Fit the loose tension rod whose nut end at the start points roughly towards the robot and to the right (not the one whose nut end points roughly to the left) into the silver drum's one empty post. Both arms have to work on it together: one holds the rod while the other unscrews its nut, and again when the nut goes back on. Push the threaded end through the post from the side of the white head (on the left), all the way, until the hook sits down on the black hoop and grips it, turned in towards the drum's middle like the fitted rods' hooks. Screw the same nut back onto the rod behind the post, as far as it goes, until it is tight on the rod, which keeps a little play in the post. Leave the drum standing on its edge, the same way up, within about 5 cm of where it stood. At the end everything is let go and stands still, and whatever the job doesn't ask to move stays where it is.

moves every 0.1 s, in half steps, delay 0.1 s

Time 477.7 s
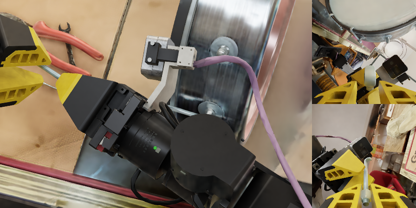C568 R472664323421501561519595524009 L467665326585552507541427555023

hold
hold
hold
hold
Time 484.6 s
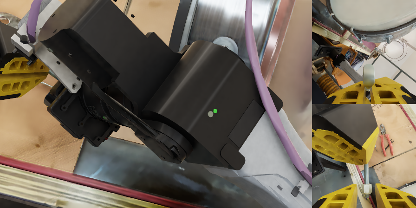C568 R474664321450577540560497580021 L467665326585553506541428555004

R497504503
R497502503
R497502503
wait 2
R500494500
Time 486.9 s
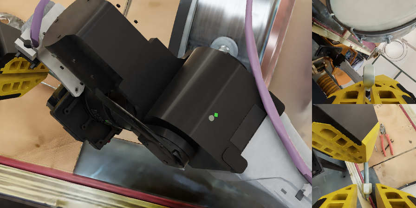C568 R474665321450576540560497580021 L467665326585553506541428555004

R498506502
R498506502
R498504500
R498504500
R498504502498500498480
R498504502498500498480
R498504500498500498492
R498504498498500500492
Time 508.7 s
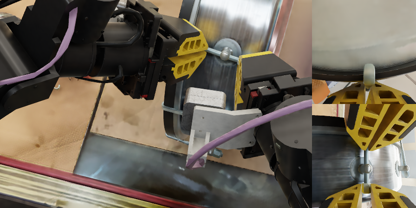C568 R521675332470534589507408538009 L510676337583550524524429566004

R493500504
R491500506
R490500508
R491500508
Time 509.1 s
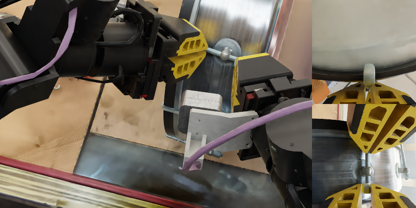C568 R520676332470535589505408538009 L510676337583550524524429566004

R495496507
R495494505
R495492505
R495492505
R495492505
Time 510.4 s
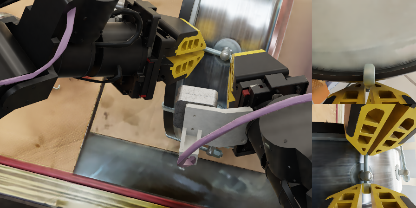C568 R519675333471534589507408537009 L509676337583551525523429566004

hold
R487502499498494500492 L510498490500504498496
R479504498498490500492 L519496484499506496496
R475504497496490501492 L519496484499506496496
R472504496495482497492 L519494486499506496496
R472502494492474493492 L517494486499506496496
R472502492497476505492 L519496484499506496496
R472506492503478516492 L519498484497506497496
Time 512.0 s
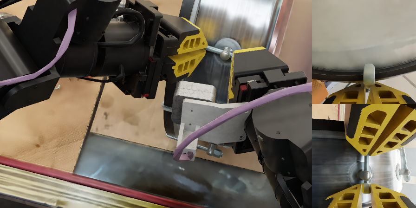C568 R520675334472537588505409540009 L510675337582550526522429567004

R461510492506488517492 L509498486500508498496
R458508495505502513492 L506498489500506498496
R457502499498500498492 L503498495
R459502501494494489492 L501498496
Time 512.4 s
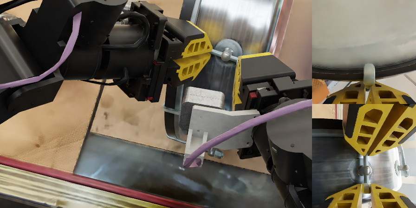C568 R521675332475533591510408537009 L511676336583550524523429567004

R463500500495484495492 L501498496
R473500498501480506492 L500498498
R472502496502478508492
R469508498501480506492
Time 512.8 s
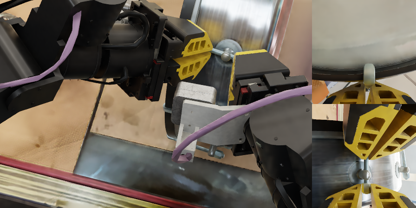C568 R520675333475536590507408539009 L511675336583550524523429567004

R469508498501482504492
R469508498503484503492
R469508498503484503492
R469508498503484503492
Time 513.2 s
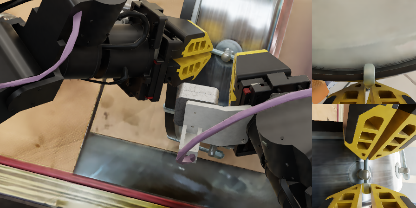C568 R520675333473536589508408539009 L511675336583550524523429567004

R471506498500484502492
R471504498500484502492
R473502498501486504492
R472502496499486504492
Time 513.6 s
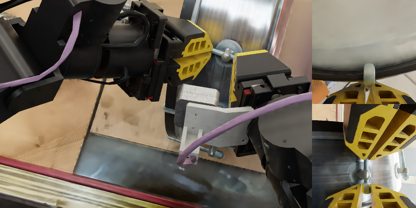C568 R520675333473535590507408538009 L511675336583550524523429567004

R472502496499486504492
R472502496499486504492
R472502496499486504492
R472502496499486504492
R472502496499486504492
R472502496499486504492
R472502496499486504492
R472502496499486504492
R474502495484488512492 L502498491502502500496
R474502495469490519492 L503496487503502497496
R477502497454492524492 L504496489505502497496
R479500496449496527492 L502496489507500496496
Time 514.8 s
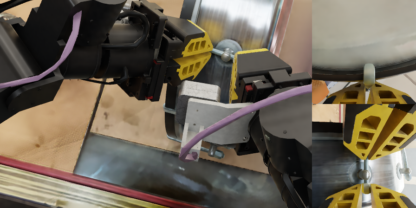C568 R520675333471543586511412547009 L511675336583550525523429566004

R480502494447496528492 L502498489507500496496
R482502492445498530492 L499498488508500498496
R486500491445500530492 L499500488510500498496
R486500491447502530492 L499500488510500498496
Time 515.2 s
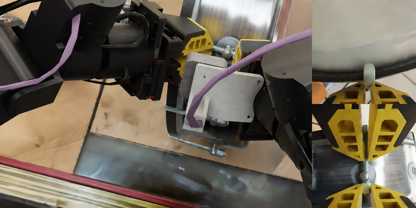C568 R520675334467560573521430568009 L511675337584548527521427565004

R488500490447502528492 L498500490512500497496
R488504492446502526492 L498500490510500498496
R490504494446504526492 L496500493510500500496
R492504493446504526492 L496500493510498500496
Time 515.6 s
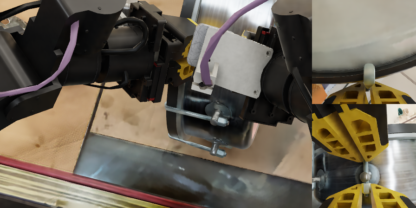C568 R520675334462572558529450582009 L511675337584546529519425563004

R492504493446506526492 L496502493510498500496
R492504493446506526492 L496502493512500499496
R493502495461504519492 L494500493510500500496
R493502495476502511492 L494500493508500500496
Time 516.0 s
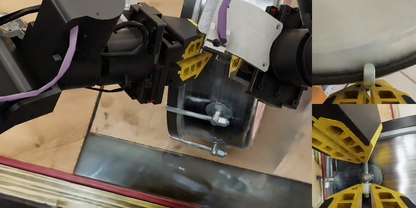C568 R520675334453580537536479591009 L511675337585544530518423560004

R493502495487502507492 L496502493506500501496
R493502497493502506492 L495500495506500501496
R494500499495502505492 L495500497506500501496
R494500499495502505492 L495500497506500501496
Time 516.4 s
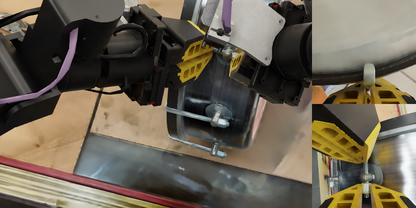C568 R520675333452581535536482591009 L511675336585544530519422560004

R494500499495502505492 L495500497506500501496
R494500499 L495500497506500501496
R494500499 L495500497506498501496
R494500499 L495500497506498501496
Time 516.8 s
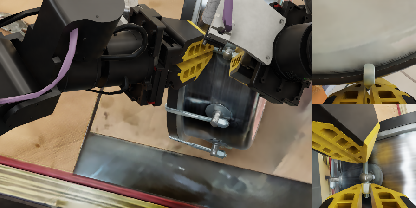C568 R520675333452581534537483591009 L512675336585544530519422560004

R494500499 L495500497506498501496
R494500501 L495498497506498501496
R494500501 L495498497506498501496
R494500501 L495498497506498501496
R498498498498500502514 L496498499506498501496
R503498497498500502509 L496500499506498501496
R509498496512498497507 L496498499506498501496
R521506491524500487500 L492498502
R528510488524502480500 L492498502
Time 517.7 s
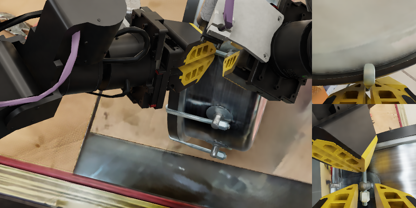C568 R518673334447577536536482591019 L512675336585544530519421559004

R534512487533502472500 L490498502
R537514492540504467500 L487498505
R539518492545506462500 L486500509
R538512496551508460500 L486498509
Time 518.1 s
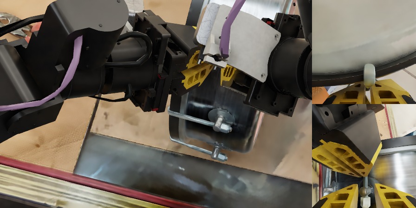C568 R517674332449571549532463587019 L513675335585543530520421557004

R540508504555510460500 L488498509
R541510508555512462500 L490498510
R543508511555514462500 L490498510
R543506511555514462500 L491498508
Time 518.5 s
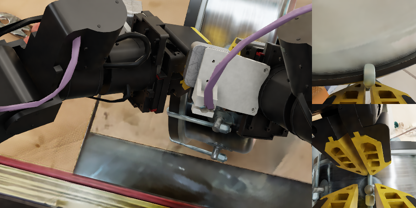C568 R517674331455560566524438574019 L512676335585543530520421558004

R543506511555514462500 L493498508
R543506509555516462500 L495498507
R543504511558516463500 L495496507
R543502511558516463500 L496496509
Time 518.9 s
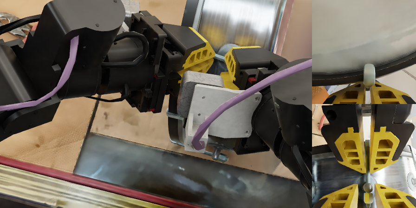C568 R517675331459547578517420557019 L512676334585544530520421558004

R543502511540518469500 L497496507
R541502510524518477500 L497496507
R539502510512520481500 L499496506
R538510506507518484500 L499496506
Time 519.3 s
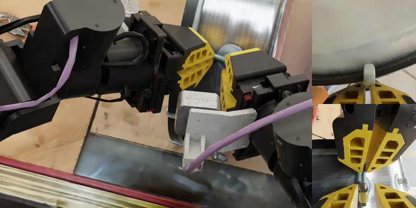C568 R517674332461533586510409540019 L512676335585544530520421558004

R540512504503518485500 L499498504
R540512504503518485500
R537512502501518487500
R533510503500516490500
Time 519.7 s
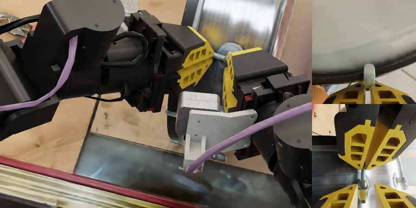C568 R518674332463533587508408538019 L511675335585544531520421558004

R527510502498514492500
R519508502499510494500
R511508502497506497500
R504508501
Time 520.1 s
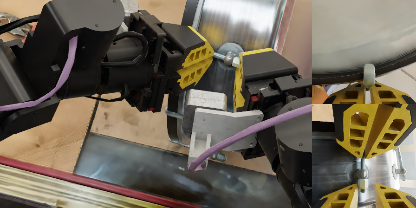C568 R521674332469533589507407537019 L511675335585544531520421558004

R500506500
R496504499
R496504499
R494502499
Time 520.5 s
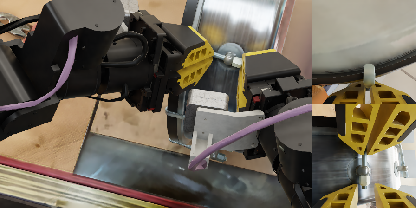C568 R522675332471534589507408537019 L511675335585544531520421558004

R494500499
R494500499
hold
R494500499
R491498496
R489498498
R486498501
R490496502
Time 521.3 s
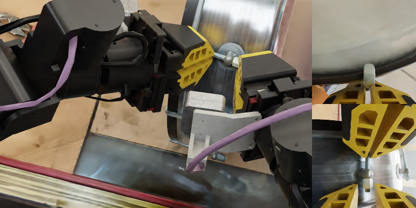C568 R520676332469535588506408539019 L511675335585544531519421558004

R495492503
R496490501
R498490500
R498490500
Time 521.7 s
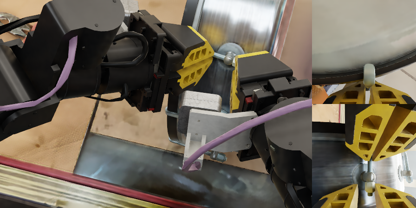C568 R520676332470535589506408539019 L511675335585544531520421558004

R498490500
R498490500
R498490500
R498490500
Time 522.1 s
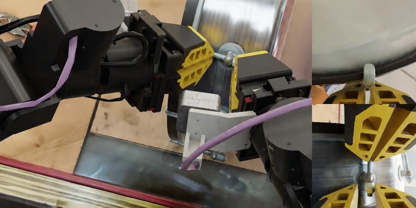C568 R520676332470535589506408539019 L511675335585544531520421558004

R500492500
R500492500
R500496500
R500496502
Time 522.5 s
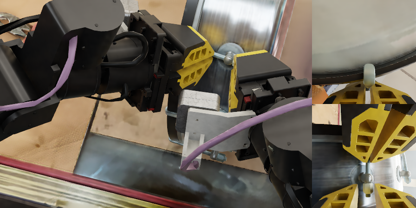C568 R520675332470535589507408538019 L511675335585543531520421558004

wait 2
R500498502502500500482
R500498502502500500482
R500498500500500500491
R500498500500500500492
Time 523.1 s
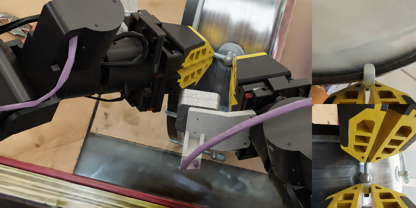C568 R520675332470535589507408538010 L511675335585543531520421558004

R500500500485502507492
R500500500470502513492
R500500500457504519492
R499500496450502525492
R498502490448502525492
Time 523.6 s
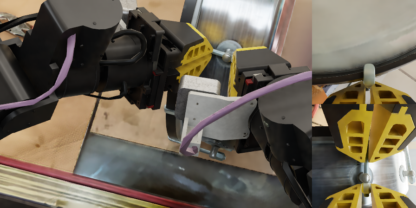C568 R519674333469548582513416553010 L511675336585543532518420558004

R497504488447502528492 L502502498
R499504488447504528492 L501502496
R499504488447504528492 L501502496
R497502488446504526492 L502504498
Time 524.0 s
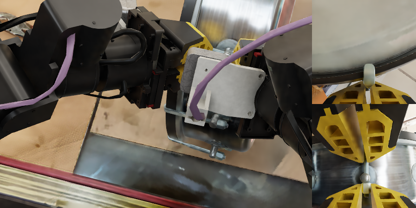C568 R519674333465562570521433571010 L511675336585543532518420558004

R499502488446506526492 L501504496
R499502488446506526492 L502504498
R499502488447506528492 L501504496
R499502488447506528492 L501504496
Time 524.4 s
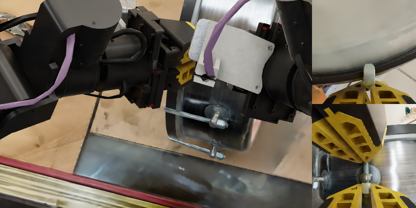C568 R519674333459575552529457585010 L511675336585543532518420558004

R499502488446506526492 L501504496
R499502488461506519492 L501502496
R501502487474506514492 L501504496
R501502487484506510492 L501504496
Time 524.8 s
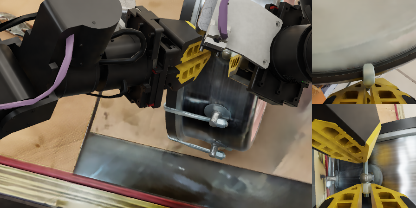C568 R519674333453580537533478592010 L511675336584543533518421559004

R502502489488506509492 L501504496
R500500492491504508492
R501500494491504508492
R501500494493504506492
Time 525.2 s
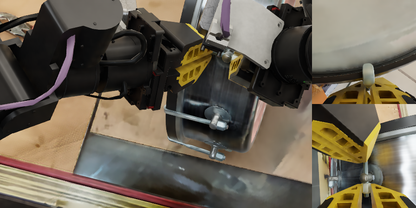C568 R519675332452581534535482592010 L511675335584543531518421559004

R499498496495502505492
hold
hold
hold
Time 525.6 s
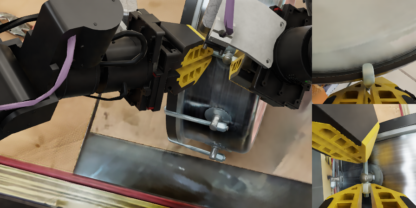C568 R519675332451581533536484592010 L511675335585543531519421559004

hold
hold
R500498498500500500514 L501500504500500500516
R500498498502500500509 L499500504500500500516
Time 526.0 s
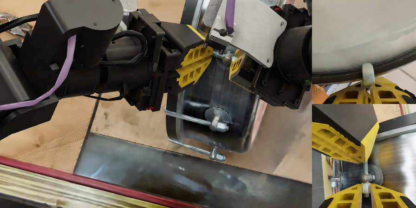C568 R519675332451581533537485592010 L511675335585543531519421558005

R500498498502498500506 L499500504500498498513
R500506498 L499500506
R501508496501496496500 L499502506
R502508498501496496500 L497504505
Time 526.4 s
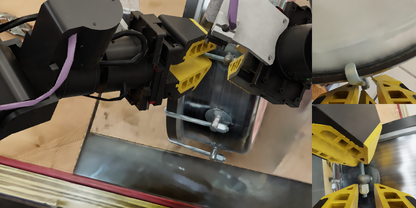C568 R519674332449579534539486591018 L512674335585542530520420556019

R502508498 L497506505
R503500487 L493496495
R508492478503498495500 L488488484
R523482454512500491500 L467474479
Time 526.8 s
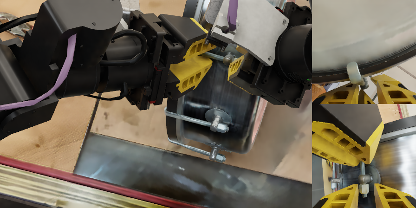C568 R519673332449579534538485591018 L512674335585542530519420557019

R536478437522500489500 L450462476
R534484441522500487500 L451466480
R527486455520500488500 L451474482
R519496475516500488500 L457486489495500507500
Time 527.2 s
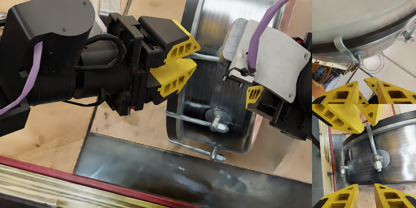C568 R524669323451576542537474589018 L506668331586540531517419556019

R517508486512502489500 L458492493495500507500
R516506490510502490500 L462490494497500505500
R512498491512502491500 L467488491
R509496496511500494500 L472490492
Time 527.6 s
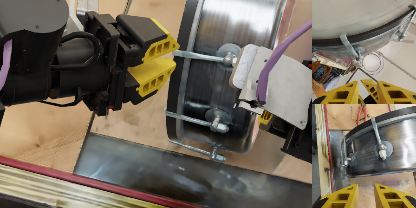C568 R527668318454575547536467587018 L501665330586541532517420558019

R507500496509500494500 L476494493497502505500
R508502498507500494500 L478494494499502506500
R508502498507502494500 L478492494
R510500498507502494500 L476490493
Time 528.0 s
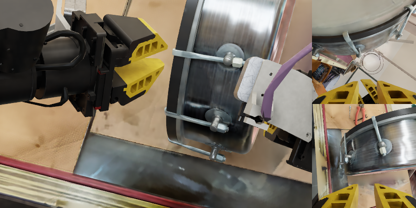C568 R528668316455574550535463586018 L498664329585542531517421558019

R506500501507502494500 L480492494
R503502503505500495500 L487494495
R501504506 L491498498
R500506508 L494500499
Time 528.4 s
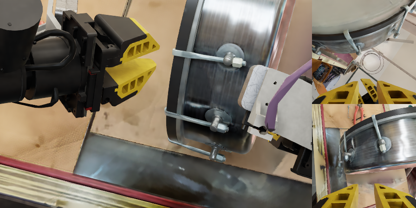C568 R529667315456573552535461585018 L496663329585542531518421558019

R500506508 L494500499
R500504508 L494500499
R500504508 L496500499
R499502506
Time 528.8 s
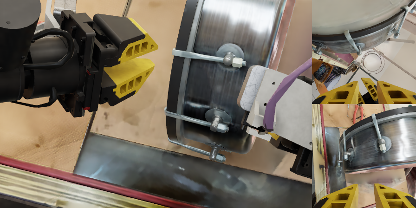C568 R529667315457573553535460585018 L495663329585543531519421558019

R499502504
R498504502
R500502502
hold
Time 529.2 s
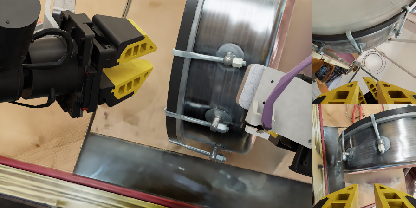C568 R529668316457573553534459585018 L495663329585543530520421558019

hold
hold
hold
hold
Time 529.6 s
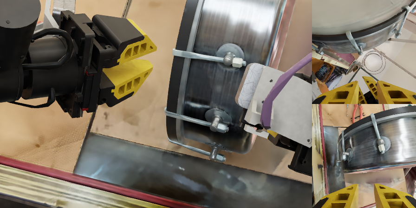C568 R529668316457574553534459585018 L495663329585543530520421558019

hold
hold
hold
hold
